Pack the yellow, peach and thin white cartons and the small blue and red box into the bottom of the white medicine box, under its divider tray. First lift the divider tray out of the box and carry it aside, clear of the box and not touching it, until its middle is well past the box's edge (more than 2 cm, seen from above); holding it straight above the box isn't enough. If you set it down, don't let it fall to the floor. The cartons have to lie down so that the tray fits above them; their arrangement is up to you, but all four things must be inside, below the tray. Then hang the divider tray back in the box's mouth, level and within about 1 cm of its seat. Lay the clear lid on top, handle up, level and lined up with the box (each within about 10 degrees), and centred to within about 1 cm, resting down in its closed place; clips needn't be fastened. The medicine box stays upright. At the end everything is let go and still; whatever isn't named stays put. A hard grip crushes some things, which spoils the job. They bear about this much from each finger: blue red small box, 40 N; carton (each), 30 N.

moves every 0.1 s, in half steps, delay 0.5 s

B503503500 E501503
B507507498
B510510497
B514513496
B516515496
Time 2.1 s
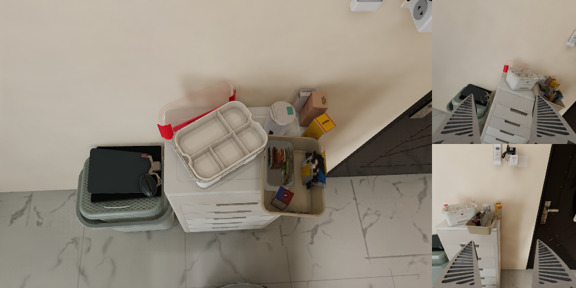C567 R609674214493536593600498508119e601630051 L480668206493534594594470518119e506631043 E500533

B517515495
B517516495
B517516495
B517516495
B517516495
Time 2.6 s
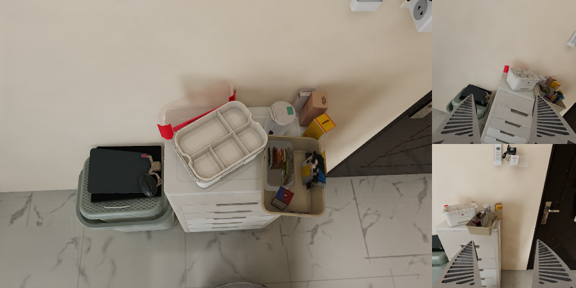C567 R607674215493536593600498508119e600631052 L478668208493534594594470518119e504631044 E500533

B516516495
B516516495
B516516495
B517516495
B517516496
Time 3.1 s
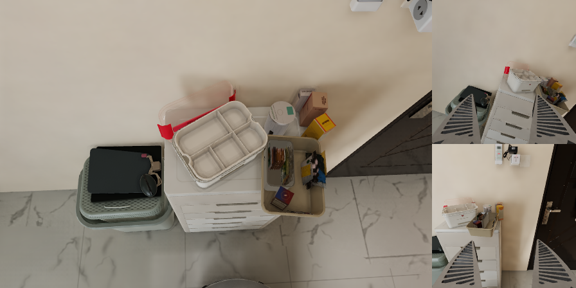C567 R603674219495536593600498507119e594631056 L474668213494534594594470516119e498631049 E500533

B517516496
B517516495
B517515495
B517515495
B517516495
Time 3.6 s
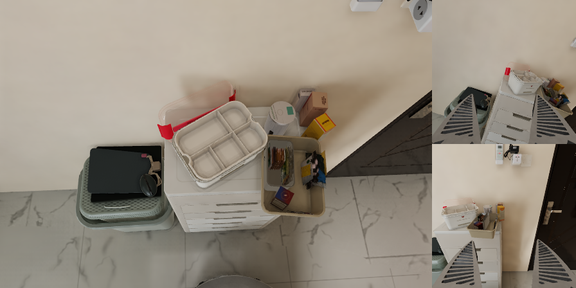C567 R599674222496536593600498505119e588631059 L470668218496534594594470515119e492631054 E500533

B516516495
B516516495
B516516495
B517516495
B517516495
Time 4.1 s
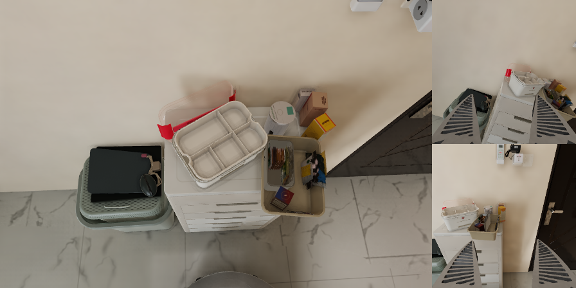C567 R595674226497536593600498504119e582631063 L467668223497534594594470514119e486631059 E500533

B517516495
B517516495
B517516496
B517516496
B516516495
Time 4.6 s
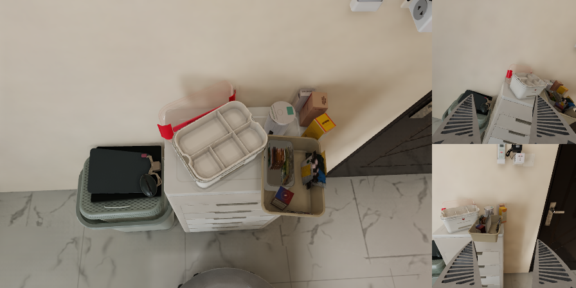C567 R591674229498536593600498503119e576631067 L463668228498534594595470513119e480631064 E500533

B516516495
B516516495
B517516495
B517516495
B517516495
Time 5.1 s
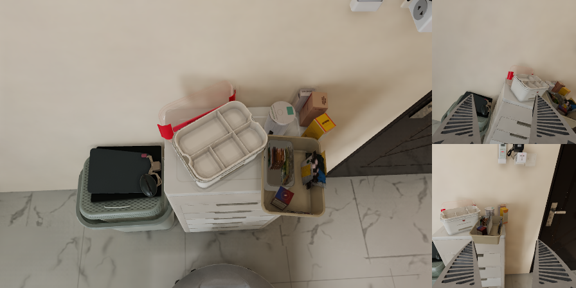C567 R588674233499536593600498502119e570631071 L459668233499534594595470512119e475631069 E500533

B517516495
B517516495
B516515495
B516515495
B516515495
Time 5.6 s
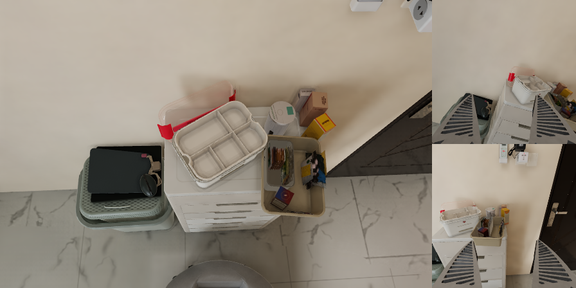C567 R584674237500536593600498501119e565631075 L455668239500534594595470511119e469631074 E500533

B516516495
B517516496
B517516496
B517516495
B517516495
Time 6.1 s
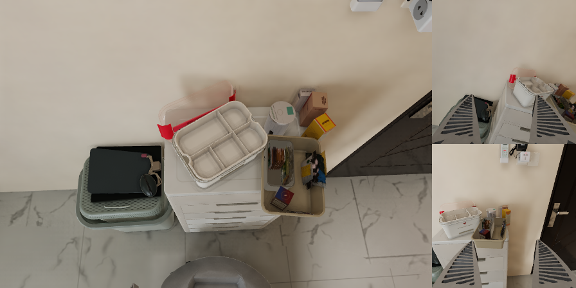C567 R580674241501536593600498499119e559631079 L452668244501534594595470510119e463631079 E500533

B517516495
B516516495
B516516495
B516516495
B516516495
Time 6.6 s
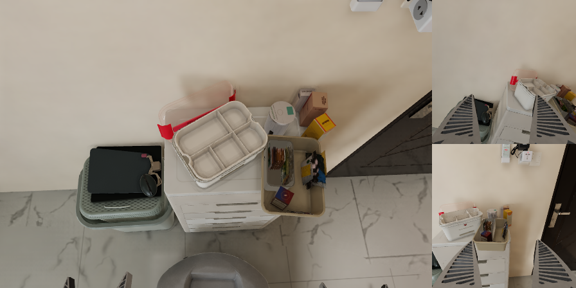C567 R577674244502536593600498498119e554631083 L448668249502534594595470508119e458631084 E500533

B517516495
B517516495
B517516495
B517516496
B517516495
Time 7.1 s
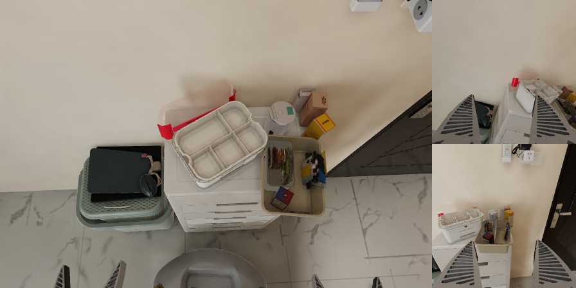C567 R573674248504536593600498497119e548631087 L444668255504534594595470507119e452631089 E500533

B516516495
B516516495
B516516495
B516516496
B517516496
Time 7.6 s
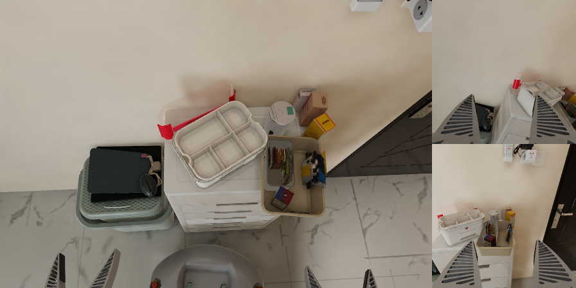C567 R569674252505536593600498496119e542631091 L441668260505534594595470506119e447631095 E500533

B517516495
B517516495
B517516495
B516516495
B516516495
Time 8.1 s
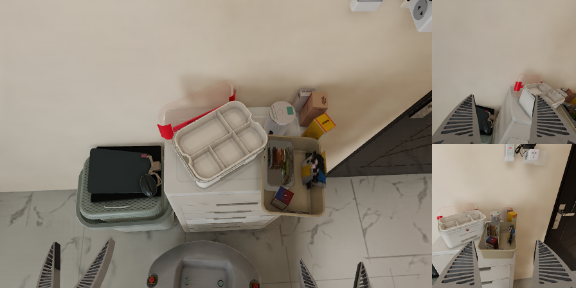C567 R566674256506536593600498494119e537631096 L438668266506534594595470505119e441631100 E500533

B516516495
B516516495
B517516495
B513513496
B509509498
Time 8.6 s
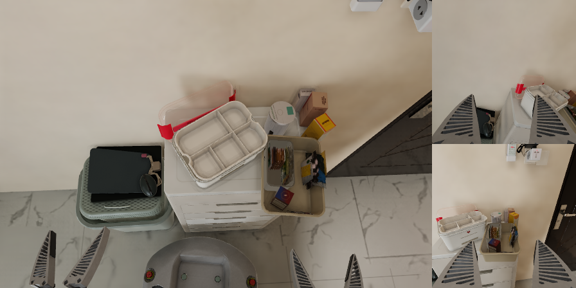C567 R562674260507536593600498493119e532631100 L434668271507534594595470504119e436631106 E500533

B506506499
hold
hold
hold
hold
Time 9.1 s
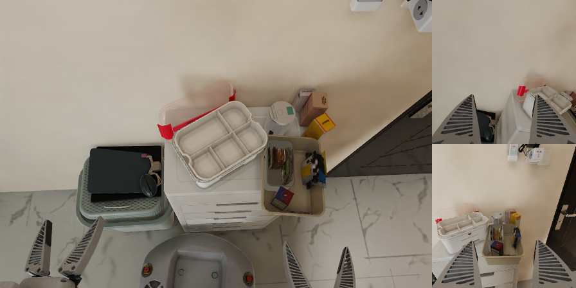C567 R559674264508536593600498492119e527631104 L431668277508534594595470503119e431631111 E500533

R512504521498496500460 L516504519498508504460
R523508542498492500460 L533508538496516506460
R534510576498488498465 L551502564497524510460e419608589
R544514597494484498488 L562502579497528512460e408624626
R551512616494482498495 L575502588497534516469
R556510628496480498500 L576502592497534516492
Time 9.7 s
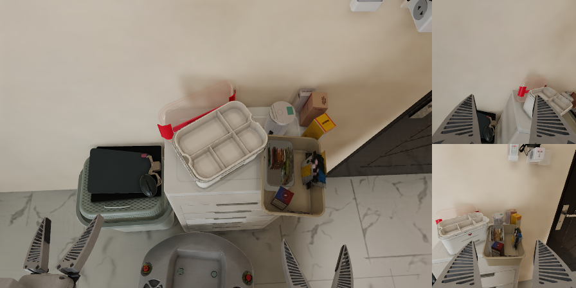C567 R559675265508537593600498492109e527634107 L431668278509535593596471502109e429634114 E500533

R560510630496480498500 L582504598495536516500
R562510627496480498500 L592508601493540517500
R564510625494480498500 L588506591495538516500e429512698
R568510623494482496500 L581506582497536516500e437484671
R555512614494480496500 L582518576495536518500
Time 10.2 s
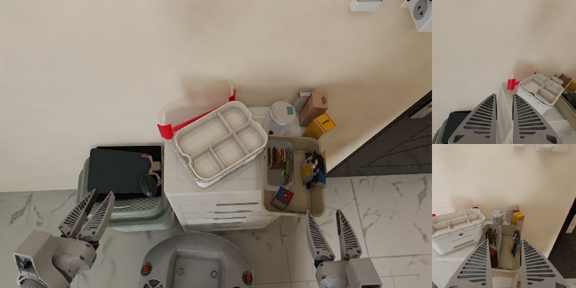C567 R570681285496543590600497505062e545660133 L445673293525543587596480482034e412657141 E500533

R551510606496478496500 L596522575493538519500
R544514593496478496500 L602524570494540521500
R539518581494478496500 L602524570494540521500e480408672
R532520570494478496500 L600518570495538518500e497396663
R529516566496478496500 L590514575497534516500
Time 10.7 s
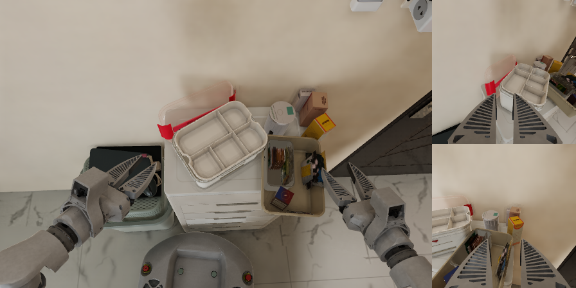C567 R584688314481549585597498523062e573666169 L468679314545553572587491452034e397664188 E500533

R523508556498482496500 L571500561499526512500
R522498548498486496500 L544490553501516508500
R512492527500492498500 L526488528500508502500
R507484515 L511486515e503482516
R500494504 L506494502
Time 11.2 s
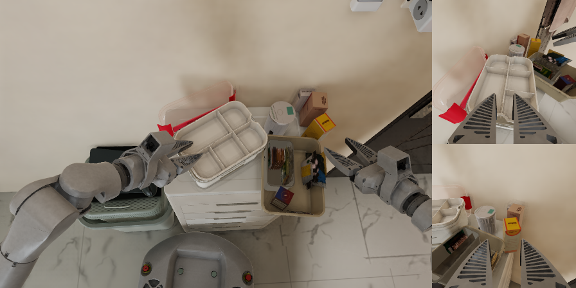C567 R591698333464557574590501543062e586655194 L497691326557568546565498424034e393647228 E500533

L502498500
L504498498
R496500498 L506498498
L506498498
L504500498
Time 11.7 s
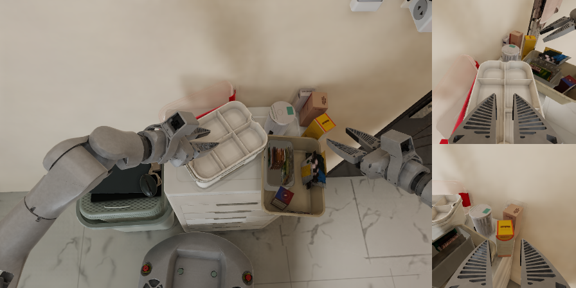C567 R594699340459559570587500550062e588649207 L505691334558571539556500417034e398635243 E500533

hold
hold
hold
hold
hold
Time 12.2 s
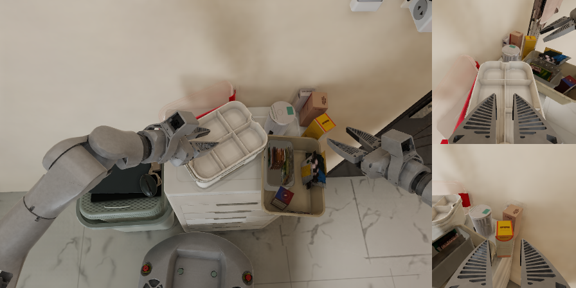C567 R594698340459558570587500550062e588649208 L505691334558571540556500417034e398635243 E500533

R491512513502500502500 L513518507
R484526527506498504500 L525536516
R479532540508498505500 L530544522
R477532544508498505500 L530546524502500500500
R479526542508500505500 L524544520
R483520537508500505500 L517538515
R490508523 L509520507
R497496512 L502504504
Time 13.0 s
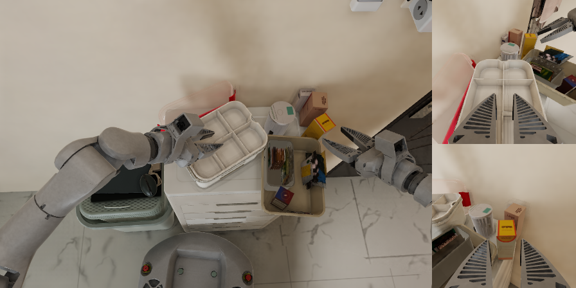C567 R592703343457556571586500552062e585649210 L509697335559571539556499417034e400636244 E500533

R500496504
hold
R500498502500500500495 L500500500500502502495
R500498502500500500495 L500500500500502502495
R502500500500500500491 L500498502502500500491
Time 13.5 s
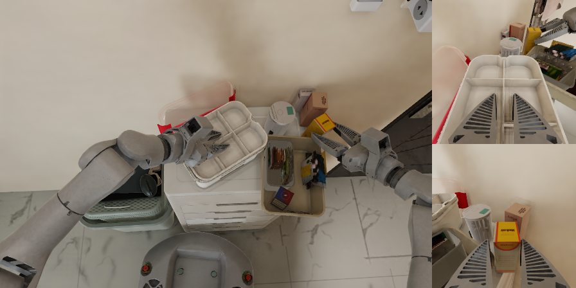C567 R587709350455551573585500552062e579648219 L513705338559571539556499417034e405637246 E500533

R502500500500500500491 L500500500500500500491
R500500500500500500491 L498500500500500500491
R500500500500500500491 L498500500500500500491
R500500500500500500491 L498500500500500500491
R500500500500500500491 L498500500500500500493
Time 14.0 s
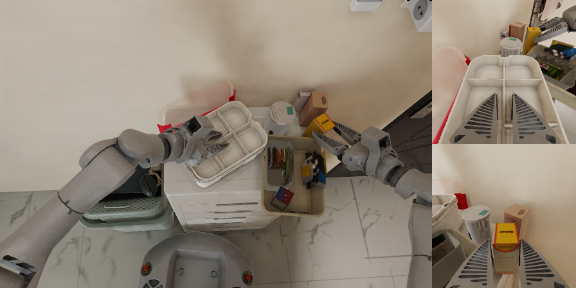C567 R587709351455551573585500552055e579648220 L513705338559571539556500417028e406637246 E500533

R500500500500500500495 L498500500500500500495
R500500500500500500495 L500500500500500500495
R500500500500500500495 L500500500500500500495
R500500500500500500506
hold
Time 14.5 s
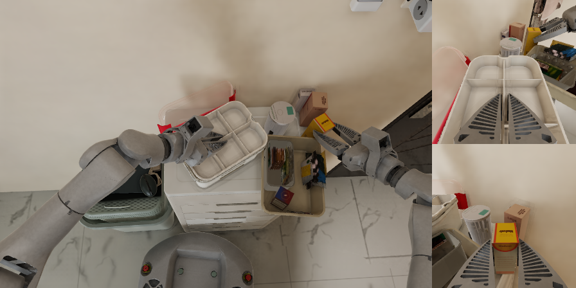C567 R587709351455551573585500552049e579648220 L513705338559571539556500417010e406637246 E500533

hold
L500500500500500500506
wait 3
L500482500
L500466500
R500476504 L502452500
R501454510 L502448498
R502416506 L502436496
R504388502 L499428492
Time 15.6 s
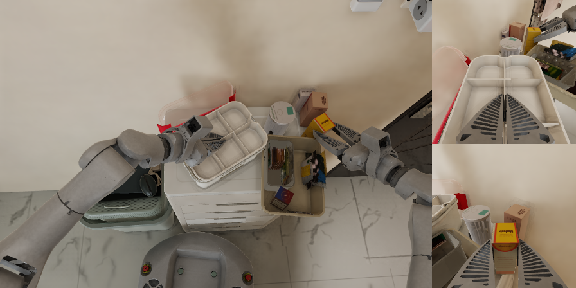C567 R587709351455551573585500552049e579648220 L513705338559571539556500417003e405637246 E500533

R502382498498500498500 L487430485
R502388496494500496500 L474438480
R484412495497494488500 L441464467
R467438495502486478500 L414486453e416486457
R439472487507472465500 L395508438498502502500e399482440
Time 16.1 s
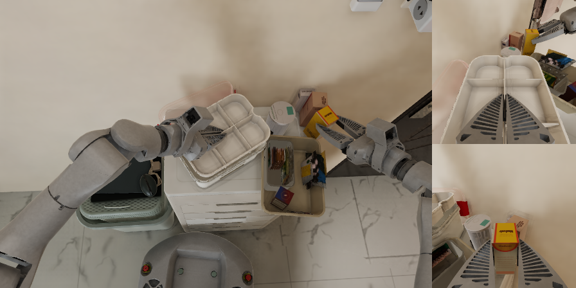C567 R587697352455551573585500553049e581647219 L513693338559571539556500417003e404634247 E500533

R422482484513462457500 L380506449
R412486483516456455500 L380510449
R412488483516456453500e525486482 L380514451498504502500
R410486483516458453500e525480488 L375516466
R419476488520458452500 L372516480
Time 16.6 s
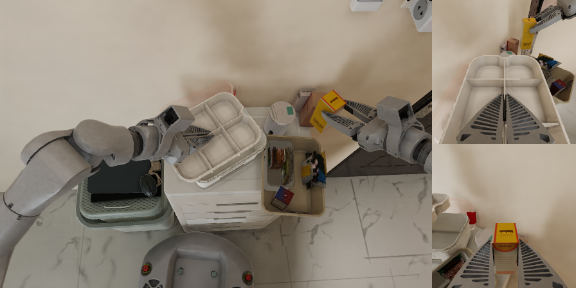C567 R582678351456558569580490559049e588643217 L501681330560570539555499416003e392630242 E500533

R415476489518458454500 L373516496
R409480485516458455500 L372518506
R397484486518462452500 L371514516
R384490485518464450500 L371514520498500502500
R374500482514476455500e477490538 L373512522
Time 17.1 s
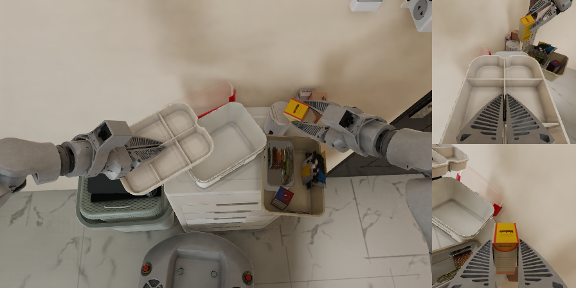C567 R560678346458569560541455580049e591641214 L470681322560570539554501416003e371621224 E500533

R374502484515486461500e462494549 L378508524500500502500
R381498490515492465500 L407506518e500508498
R381502490514496469500 L435500515e502516500
R401498492510498479500 L478506502
R425492496507498487500e462476547 L496504498
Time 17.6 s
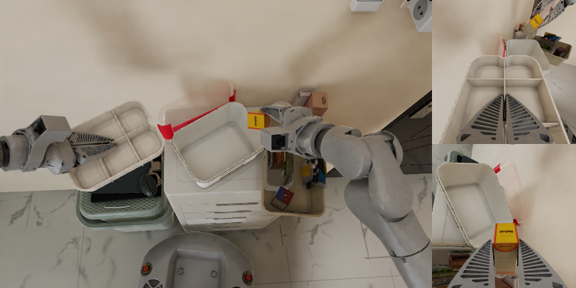C567 R535680341472578556487439578049e589639218 L439683325560571537553500415003e363610214 E500533

R466492503504500496500e488474529 L504500498
R493476515
R503488508
R502494502
R502494502
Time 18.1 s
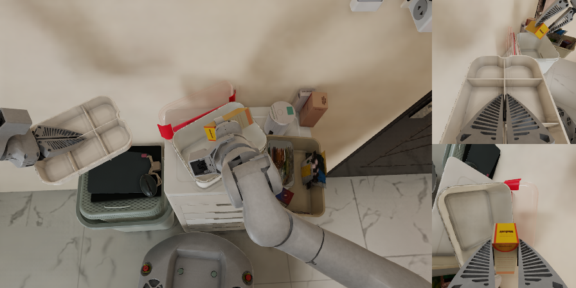C567 R509686336492578562463440571049e577640230 L421684329559571537553500415003e363610214 E500533

R500494502
hold
hold
hold
hold
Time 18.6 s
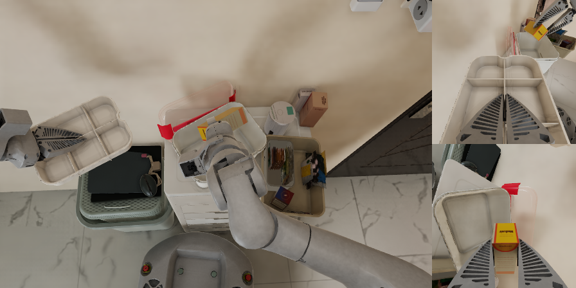C567 R507685337493577563462439570049e575637233 L421684328559571537553500415003e363610213 E500533

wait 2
R498524506496500496500
R497550510489500493500
R493586513481498487500
R489606517477496484500e445480541
R491610517477496484500e441478539
R500588526483498485500
R495570516489498489500
R489556507494498494500
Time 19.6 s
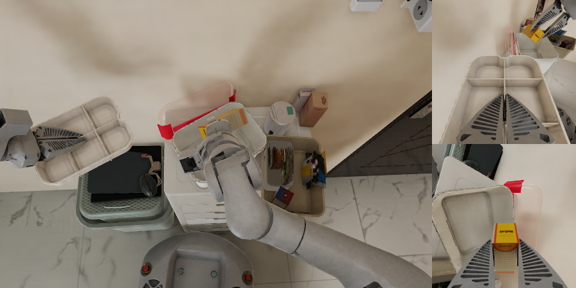C567 R507691339495581559462444574049e572637235 L422684328560571537553500415003e363610213 E500533

R482542499e477496508
R477538492e480494506
R482520501
R482520499
R490518495
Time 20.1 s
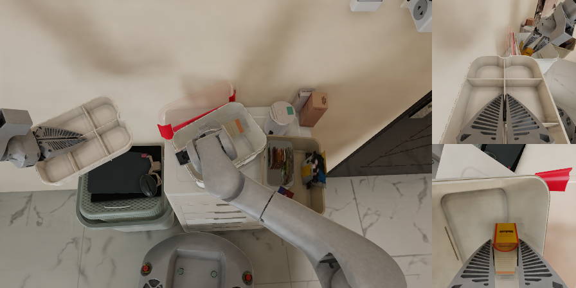C567 R507714343504589546457460581049e558636241 L422684328560571537553500415003e363610213 E500533

R495514492
R501510492
R501510492
R501510492
R501510492
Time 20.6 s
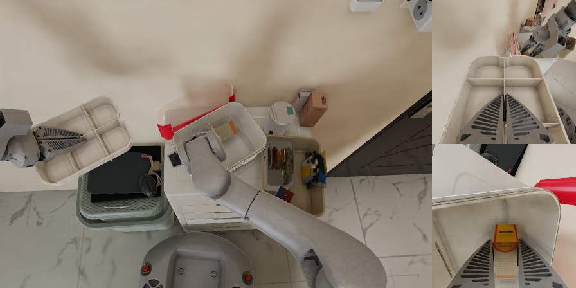C567 R502720344504589546456461581050e553636242 L422684328560571537553500415003e363610213 E500533

R502508494
R502504496
R502502496
hold
hold
hold
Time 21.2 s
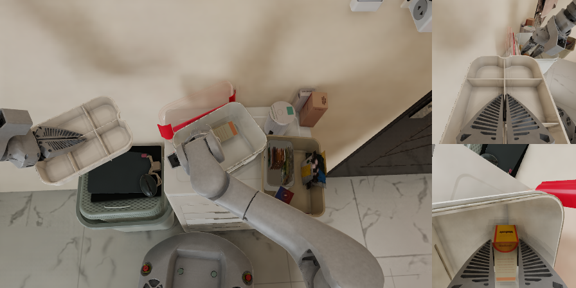C567 R501721343504589545456461581050e552636242 L422684328560571537553500415003e363610213 E500533

hold
R500500500500500500514
R500500500500500500514
R500498500500500500509
R500498502
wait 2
R496498500
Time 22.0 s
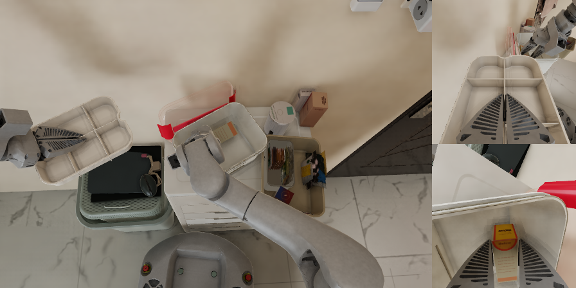C567 R502721343504589545456461581057e553636242 L422684328560571537553500415003e363610213 E500533

R494474498
R492450497
R500416498508500503500
R508394499515500509500
R526390502517508515500e584460499
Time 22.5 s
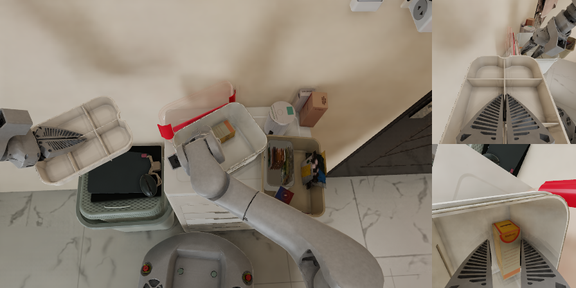C567 R502721343505589545456462581062e553636242 L422684328560571537553500415003e363610213 E500533

R540394503520514518500e586462491
R567422513514530527500
R584454517505544536500
R597486514499552538500
R597498512497554538500
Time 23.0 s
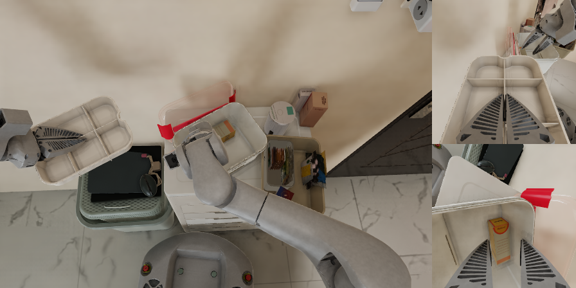C567 R500706340500587549457456579062e561632242 L422684328560571537553500415003e363610213 E500533

R597506510495554539500
R595506510495554541500
R597508510495554541500
R597512508493554539500
R595512506493554539500
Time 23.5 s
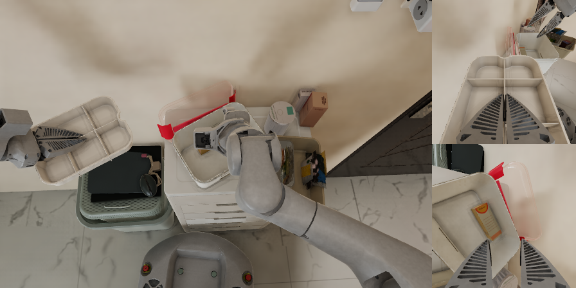C567 R517690344494582557499443582062e575632237 L422684328560571537553500415003e363610213 E500533

R589508509493554541500
R585512505493552541500
R581512506493550539500
R560512503494540531500
R542512503496530524500
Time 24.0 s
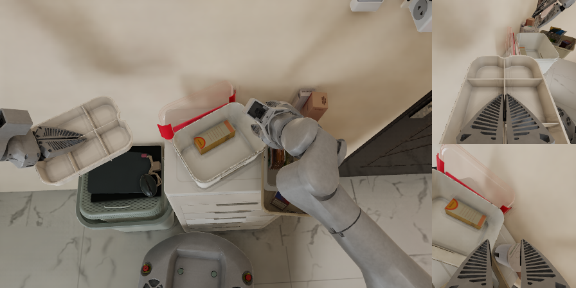C567 R540687350491580559556456570062e575640231 L422684328560571537553500415003e363610213 E500533

R538518503496534530500
R567514509499544532500
R565540511508546527500
R571558514518548519500
R551560508517536509500
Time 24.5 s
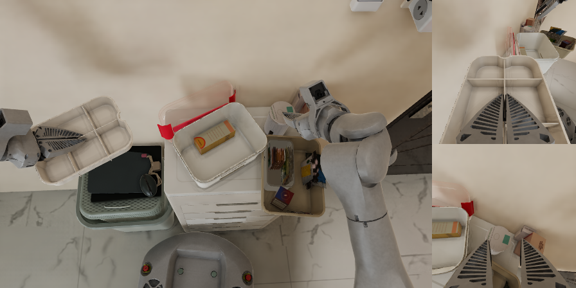C567 R561685354491579561590480540062e564645231 L422684328560571537553500415003e363610213 E500533

R527546506512522505500
R510522505506510502500e457502495
R498508502e476498500
R492500503
R504498500
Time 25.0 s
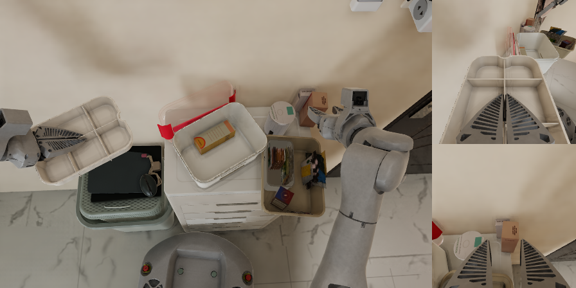C567 R582692357501572569600499500062e546648233 L422684328560571537553500415003e363610213 E500533

R506498500
R506498500
R504498500
hold
hold
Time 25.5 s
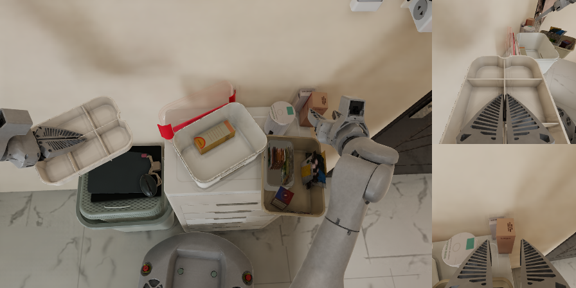C567 R584696358505569572600500493062e538650231 L422684328560571537553500415003e363610213 E500533

hold
R503514514508500499500
R502528528514500499500
R493546535516500501500
R493550541518498501500
R493546537516498499500
R494540531514500499500
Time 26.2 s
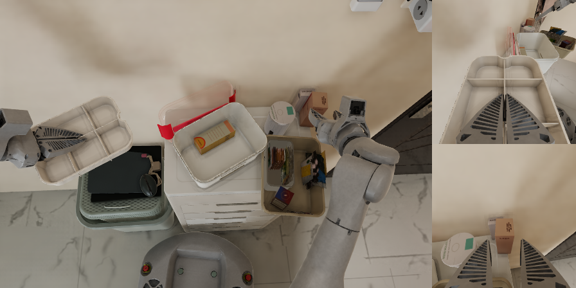C567 R585696359506568573600500492062e537650231 L422684328560571537553500415003e363610213 E500533

R495524516506500500500
R496510502
Re506506494
Re506506494
R502506494
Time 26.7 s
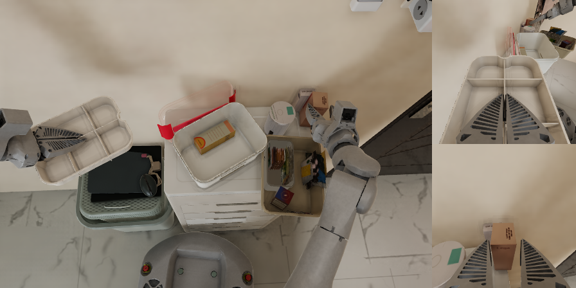C567 R586705368507557582600500492062e535651229 L422684328560571537553500415003e363610213 E500533

R500506494
R500504496
hold
hold
hold
